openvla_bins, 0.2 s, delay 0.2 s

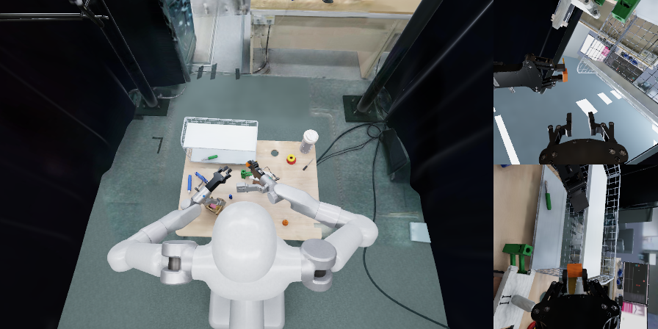R 19 3 1272, -47 -49 73, -10 -79 -60, 23. L -97 27 1252, 69 -70 17, -56 -37 74, 27. Camera 1415, -1 -38 -92

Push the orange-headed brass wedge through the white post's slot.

122 123 128 127 127 129 0 128 128 128 129 128 128 94
